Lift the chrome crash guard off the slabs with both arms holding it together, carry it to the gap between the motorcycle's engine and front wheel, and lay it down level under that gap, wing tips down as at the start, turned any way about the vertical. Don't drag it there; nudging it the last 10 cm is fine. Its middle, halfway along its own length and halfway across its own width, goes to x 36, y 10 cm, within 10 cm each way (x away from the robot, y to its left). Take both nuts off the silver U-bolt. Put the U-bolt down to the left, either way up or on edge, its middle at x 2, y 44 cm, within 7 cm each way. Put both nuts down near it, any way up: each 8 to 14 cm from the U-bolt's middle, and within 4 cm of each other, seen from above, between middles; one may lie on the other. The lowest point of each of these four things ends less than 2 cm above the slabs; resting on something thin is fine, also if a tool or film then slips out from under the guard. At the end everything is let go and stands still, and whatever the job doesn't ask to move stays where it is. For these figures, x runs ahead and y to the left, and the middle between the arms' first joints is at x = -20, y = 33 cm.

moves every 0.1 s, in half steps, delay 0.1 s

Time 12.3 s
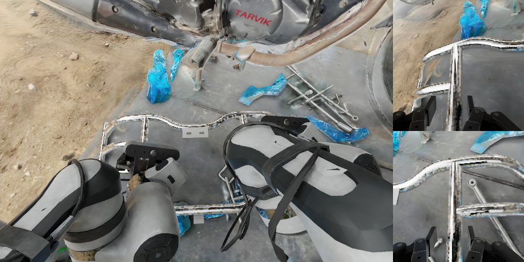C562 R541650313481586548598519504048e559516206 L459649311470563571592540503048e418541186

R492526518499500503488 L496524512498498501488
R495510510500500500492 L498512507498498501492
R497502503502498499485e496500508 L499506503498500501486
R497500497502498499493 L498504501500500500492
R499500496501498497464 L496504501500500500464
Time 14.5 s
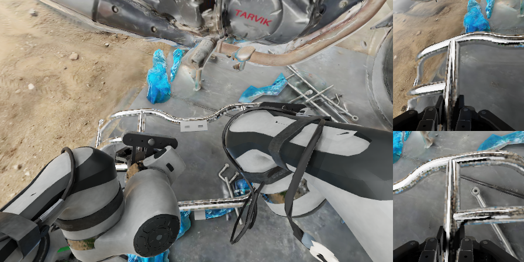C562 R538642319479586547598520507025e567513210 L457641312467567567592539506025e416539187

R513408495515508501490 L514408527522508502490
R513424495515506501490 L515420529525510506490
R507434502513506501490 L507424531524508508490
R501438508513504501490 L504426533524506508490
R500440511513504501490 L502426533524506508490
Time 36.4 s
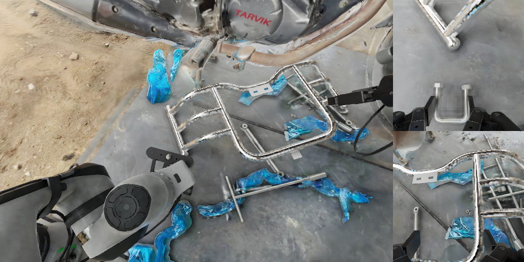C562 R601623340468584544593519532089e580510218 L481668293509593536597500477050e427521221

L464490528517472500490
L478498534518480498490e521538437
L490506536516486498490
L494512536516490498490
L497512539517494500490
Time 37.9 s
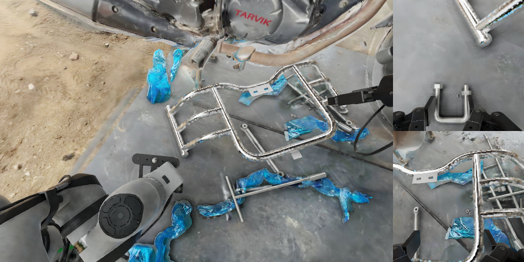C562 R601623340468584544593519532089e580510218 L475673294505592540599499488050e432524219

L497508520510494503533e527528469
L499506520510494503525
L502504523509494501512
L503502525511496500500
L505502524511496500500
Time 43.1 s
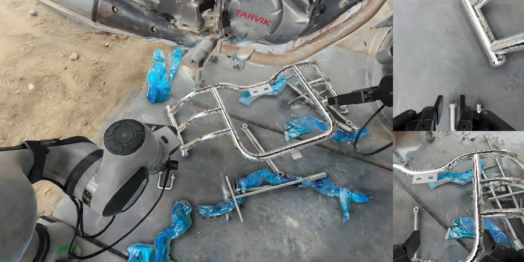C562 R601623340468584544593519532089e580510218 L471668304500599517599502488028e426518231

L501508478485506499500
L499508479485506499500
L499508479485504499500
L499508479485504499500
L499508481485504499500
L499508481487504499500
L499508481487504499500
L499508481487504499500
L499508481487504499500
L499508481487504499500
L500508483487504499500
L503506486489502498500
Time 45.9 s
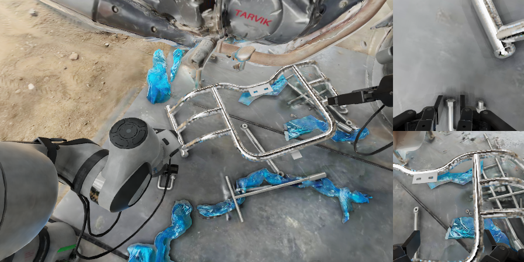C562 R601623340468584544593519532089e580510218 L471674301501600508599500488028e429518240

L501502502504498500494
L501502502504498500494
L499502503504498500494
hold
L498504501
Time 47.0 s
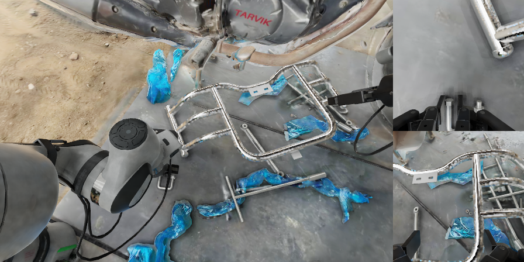C562 R601623340468584544593519532089e580510218 L471674300501600508599500489022e429518240

L494504502504500500478
L494504502503500501479
L492504503503500503487
L492504503503500503487
L491504503503500503487
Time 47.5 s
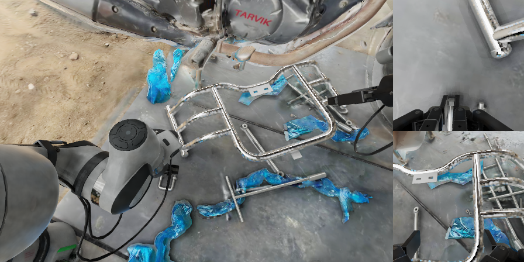C562 R601623340468584544593519532089e580510218 L472674300502600509599499489014e429518240

L491504503
L491504503
L491504503
L491504503
L493504511
L494502519
L495502527
L495502534
L499494537
L502488535
L503476531
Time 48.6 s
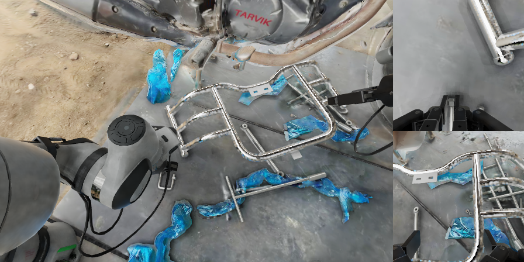C562 R601623340468584544593519532089e580510218 L471673304502600509599499489014e428518241

L502464527
L500470517e493500469
L502480506e498502471
L500492500
hold
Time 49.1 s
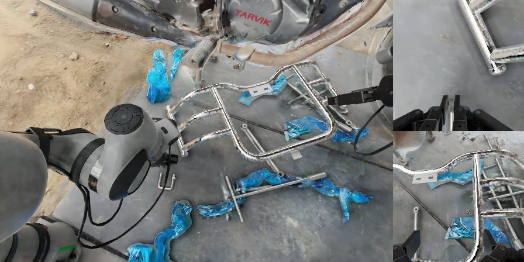C562 R601623340468584544593519532089e580510218 L472669307503599510599498488014e426517240

L495498504500498506490
L495498504500498506490
L495498504500498506490
L495498504500498506490
L495498504500498506490
L496498506500498506490
L496498506
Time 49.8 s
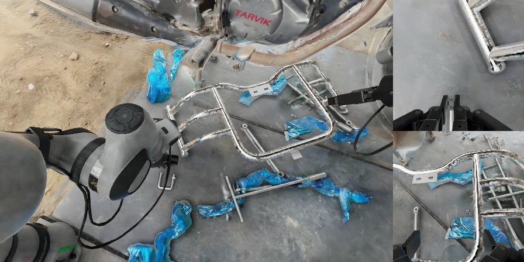C562 R601623340468584544593519532089e580510218 L472669306502600509599499488014e427517239

L496500506
L497500503
L497502503
hold
hold
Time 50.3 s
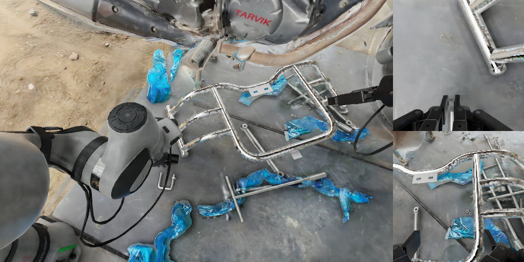C562 R601623340468584544593519532089e580510218 L471669307501600510599500489014e428518237

L525500497
L551500494
L578502491
L591504492
L590504495
L590506496
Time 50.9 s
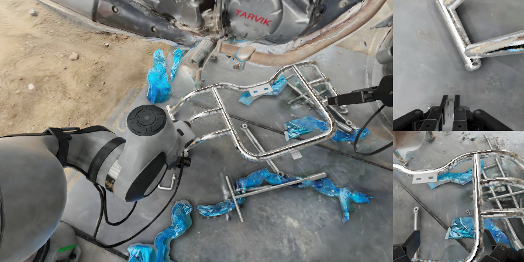C562 R601623340468584544593519532089e580510218 L484668304501600509599500488014e432520235

L585506499
L579504501
L569504502
L551502505
L541510506500496496490
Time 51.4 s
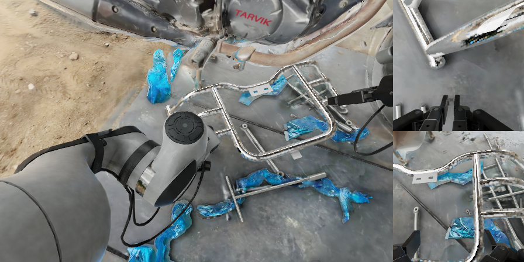C562 R601623340468584544593519532089e580510218 L496669302498599510599503487014e439525230

L534516506500496494490
L532520505498496494490
L530518506500496494490
L531516508500498494490
L533512507500498494490
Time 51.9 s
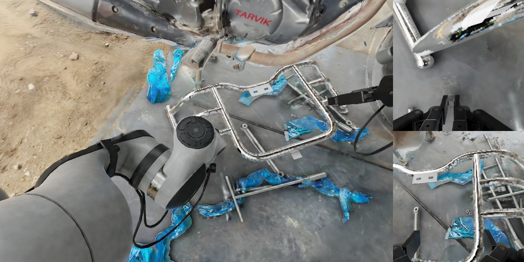C562 R601623340468584544593519532089e580510218 L499672301498599510599503489014e443529229

L533512507500500494490
L529508509500500494490
L525506510500500494490
L521502509499500492490
L518502508497500492490
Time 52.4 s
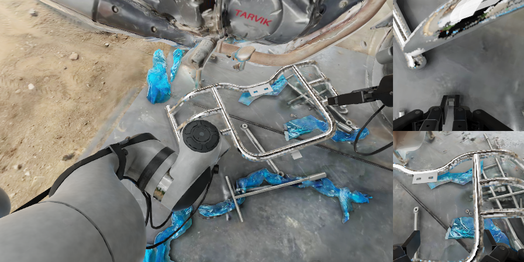C562 R601623340468584544593519532089e580510218 L501674302498599511599503489014e446531229

L515502507498500494515e509506501
L515504507498500494515e509506501
L515504505500500494515
L515502507500500494507
L515500505
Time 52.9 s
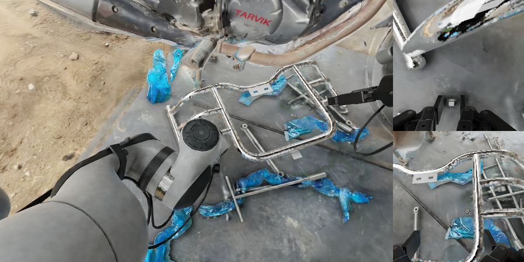C562 R601623340468584544593519532089e580510218 L501674302498599510599503490029e446531229

L515500505
L515500505
L515500505
L515500505
L513500506
L511500507
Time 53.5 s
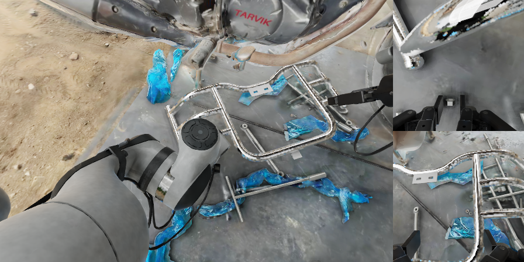C562 R601623340468584544593519532089e580510218 L502674302499600510599502490028e446531228

L509500507
L507500508
L507500506
L505500507
L504500505
L500476504
L497450503
L466450495
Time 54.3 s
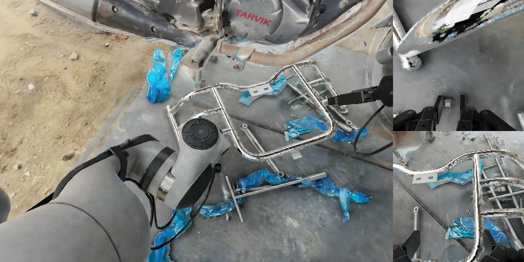C562 R601623340468584544593519532089e580510218 L503673303500599510599501489028e445531228

L438458482
L413474466
L425486459493498498500
L432490459492500496500
L440492460492500495500
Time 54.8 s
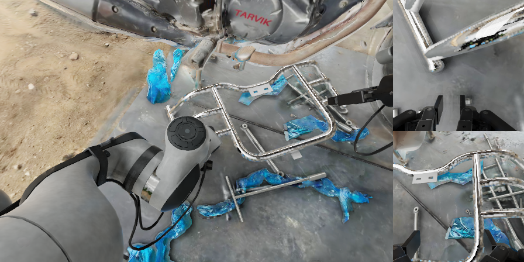C562 R601623340468584544593519532089e580510218 L494670303499599514599503489028e440528225

L444492465492500495500
L449494466492500495500
L455494465492500495500
L462496465492502495500
L466498466492502496500
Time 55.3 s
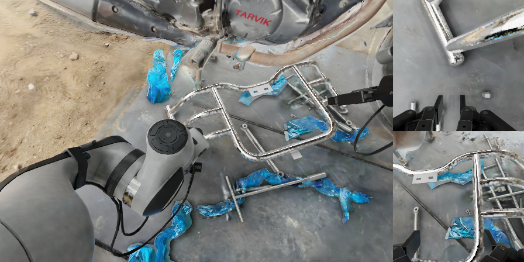C562 R601623340468584544593519532089e580510218 L487669301499599514599503490028e436525225

L469498467492502496500e456468531
L469500469492502496500
L467500469492502496500
L472502470492502495500
L479502472490502495500
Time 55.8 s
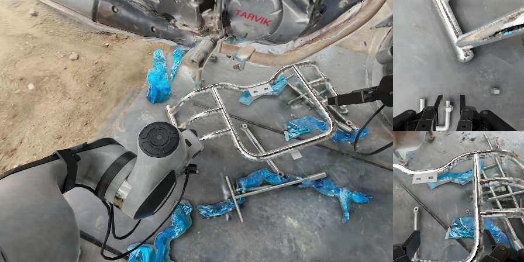C562 R601623340468584544593519532089e580510218 L483669300498599515599503490028e434523225

L485502471490502495500
L488500473490502495500
L488500474490502495500
L488500474490502495500
L488502473490502495500
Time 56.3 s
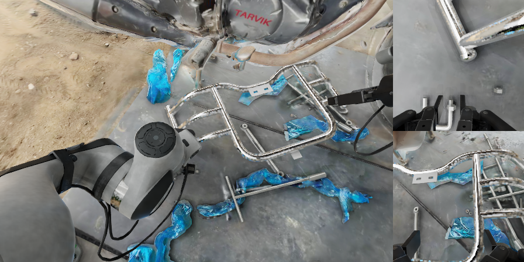C562 R601623340468584544593519532089e580510218 L483669300499599514599503490028e433523225

L488502473490502495500
L488502473490502497500
L488502473490502497500
L488502473490502497500
L488502473490502497500
L488502473490502497500
L490502474492502495500
L497500475492500495500
L505500479493500494500
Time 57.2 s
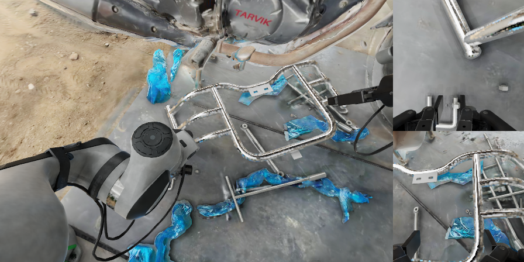C562 R601623340468584544593519532089e580510218 L480669299499599513599503489028e431521227

L508498482494500496500
L510498488
L509498490
L509498490
L509498490
L509498490
L509498490
L509498490
L507498491
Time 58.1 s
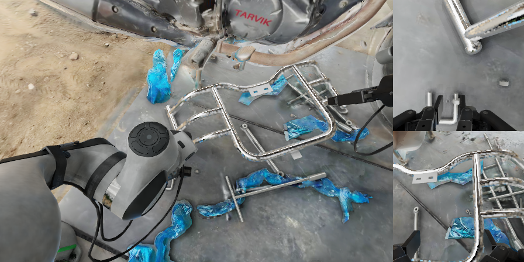C562 R601623340468584544593519532089e580510218 L480669298499599511599502488028e430520229

L506500493
L505500496
hold
hold
hold
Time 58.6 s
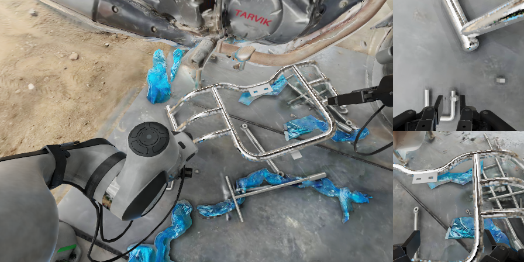C562 R601623340468584544593519532089e580510218 L481669297500599510599501489028e430520230

hold
L502512499500504500500
L506522498500508500500
L504530499500508500500
L504532500499508498500
L505526502
L505520502
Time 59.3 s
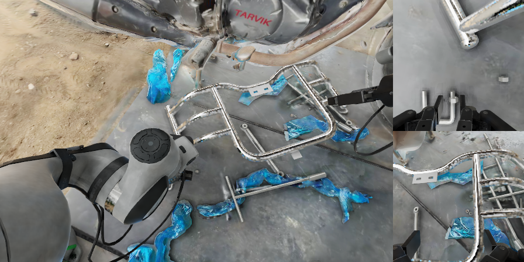C562 R601623340468584544593519532089e580510218 L481673296500599511599501486028e432521231

L507512502
L509508501
L509504501
L509504501
L507504502497500499494
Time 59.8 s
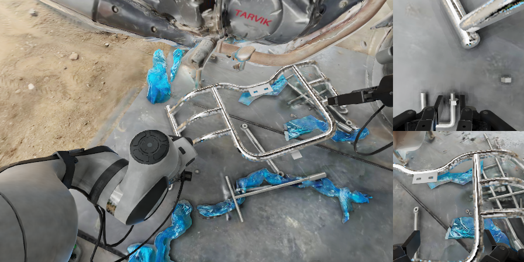C562 R601623340468584544593519532089e580510218 L481674296501599511599501485028e433521233

L507504502497500499494
L507504502497500499494
L507504502
L507504502
L505506502
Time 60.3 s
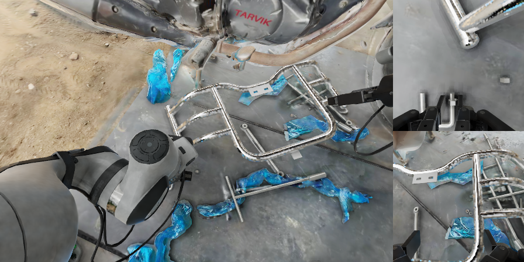C562 R601623340468584544593519532089e580510218 L481674296501599511599500486022e433521233

L503506501
L500506500
L498504501
L498504501
L497504499499502503478
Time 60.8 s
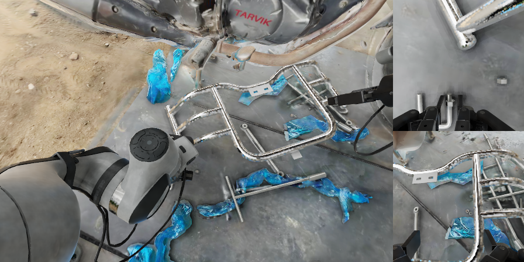C562 R601623340468584544593519532089e580510218 L482674297502599510599499485022e433521233

L497506499499502503478
L496506500499500503479
L496506500499500503487
L496506500499500503487
L496506500499500503487
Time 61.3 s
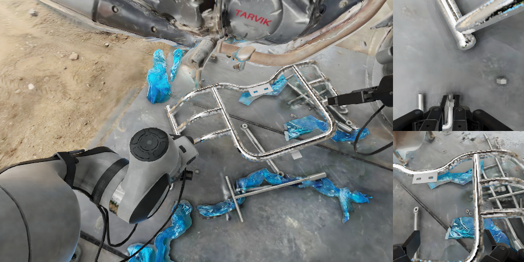C562 R601623340468584544593519532089e580510218 L482674297503599510599499485013e433521233

L496506500
L496506500
L496506500
L496506500
L496504508
L497504516
L498504524
L500504530
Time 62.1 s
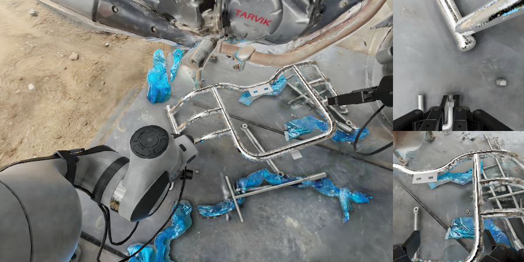C562 R601623340468584544593519532089e580510218 L482674298503600509599499485013e434521234

L502504533
L502504535
L502498535504502505490
L501494536504502505490
L500480534507502506490
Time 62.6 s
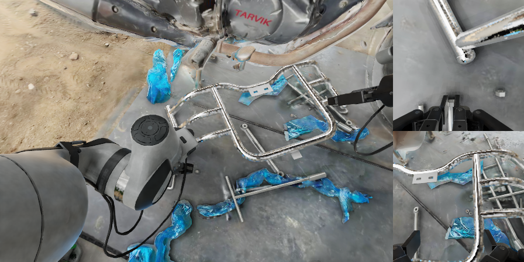C562 R601623340468584544593519532089e580510218 L483673302504600507599497485013e434521236

L497468533507500506490
L495472527507502506490
L495480517505500507490
L496490506505500507490
L494496502505500507490
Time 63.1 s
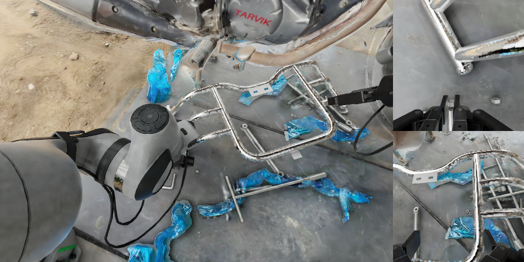C562 R601623340468584544593519532089e580510218 L484669305504600508599497484013e433521236

L493496505505498507490
L493496505505498507490
L491496505505498507490
L491496505505498507490
L491496505505498507490
L491498505505498507490
L491498505505498507490
L491498505505498507490
L491498505505498507490
L491498505505498507490
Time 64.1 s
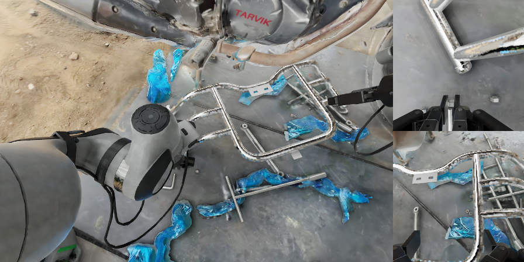C562 R601623340468584544593519532089e580510218 L484669305504600508599498484013e433521236

L494498507504498505490
L494500507504500505490
L494502507
L494502507
L494502507
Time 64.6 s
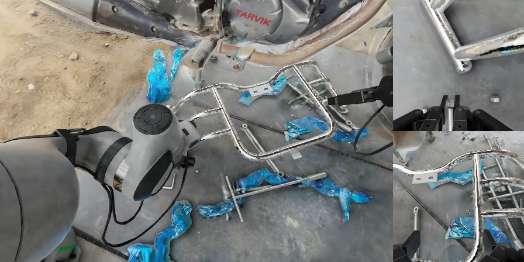C562 R601623340468584544593519532089e580510218 L484669305502600509599499485013e433521235

L494502507
L494502507
L494502507
L495502504
L497502503
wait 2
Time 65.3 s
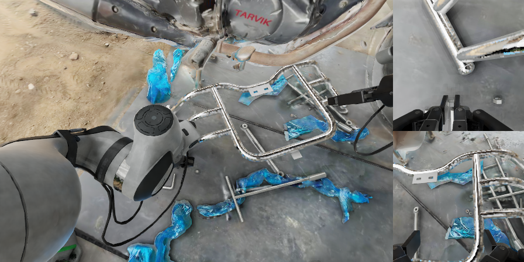C562 R601623340468584544593519532089e580510218 L483669306501599510599501485013e434521234

hold
L524500489
L548500480
L572500469
L579502466
L574504470
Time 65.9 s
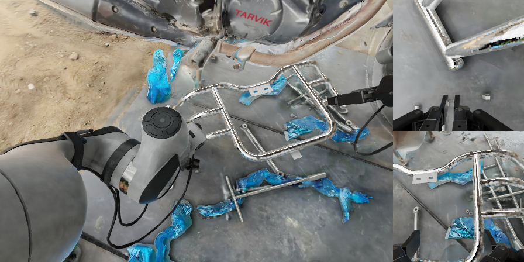C562 R601623340468584544593519532089e580510218 L490668302502600509599500485013e435522232

L563506479
L541506489
L531512493
L526518495
L526520495
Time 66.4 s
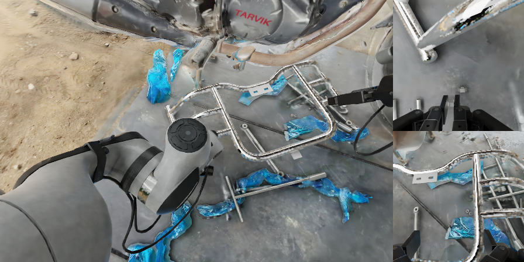C562 R601623340468584544593519532089e580510218 L497669299499599511599502484013e439526228

L526522495
L525520499498496494490
L525520499498496494490
L525518499498498494490
L524514502498498494490
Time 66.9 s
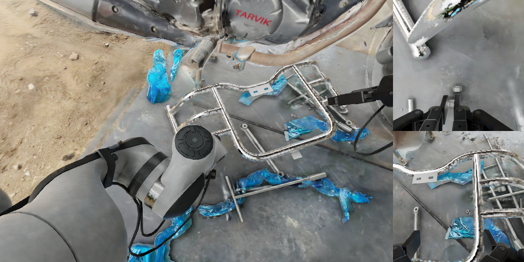C562 R601623340468584544593519532089e580510218 L499673297498599511599503484013e442528227

L522510502498498494490
L518506504498498494490
L518504502497498492490
L517504500497498492515
L517504500497498492515
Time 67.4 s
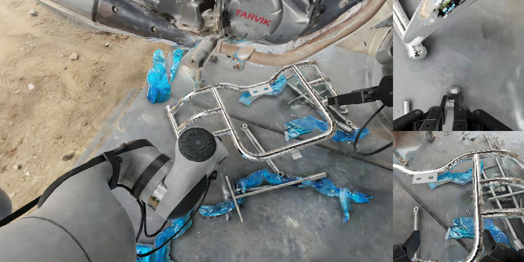C562 R601623340468584544593519532089e580510218 L500674298498599511599504485013e443529226

L517504500497500492515
L517504500497500492507
L516504503497500492500
L517502505497500492500
L517502505497500492500
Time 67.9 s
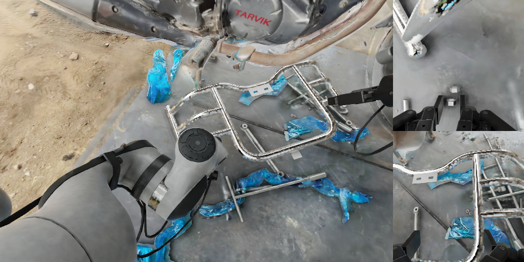C562 R601623340468584544593519532089e580510218 L500674297498599511599504485028e444530227

L518500504497500492500
L518500502497500492500
L518502502498500494500
L518502502498500494500
L518502502498500494500
L518502502497500492500
L517502500497500492500
L513500501498502494500
L511500502
